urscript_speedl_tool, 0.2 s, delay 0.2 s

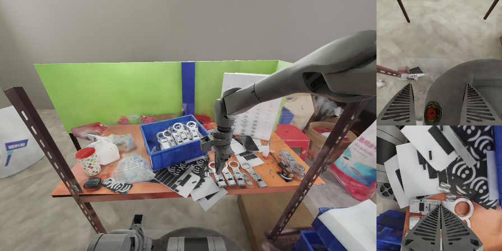R 141 565 529, 0 100 0, -24 0 97, 0. L -199 815 336, 0 91 41, 100 0 0, 119. Base. Camera 587, 0 50 86, 100 1 0

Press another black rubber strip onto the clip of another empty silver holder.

speedl(in_tool([0.000, 0.005, -0.041, 0.00, -0.01, -0.02]), a=5) # right
rq_move(227) # right
speedl(in_tool([0.000, 0.000, 0.000, 0.00, 0.00, 0.00]), a=5) # left
rq_move(3) # left
set_base([0.000, 0.000, 0.00])
